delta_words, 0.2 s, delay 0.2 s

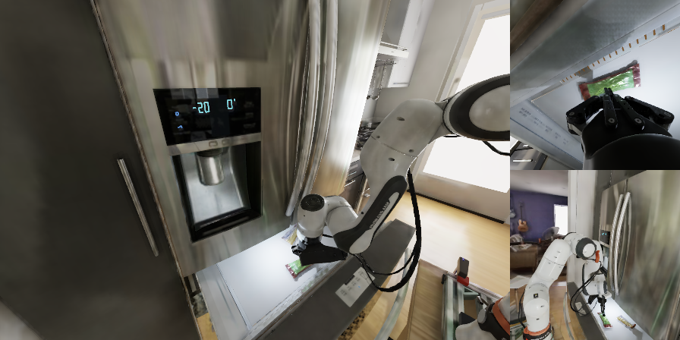R 199 646 509, 9 97 21, -99 11 -7, 0. Camera 514, -1 41 91, 100 3 0

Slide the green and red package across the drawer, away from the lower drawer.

R left 6 down 19 away 7 tipaway 0 open 1
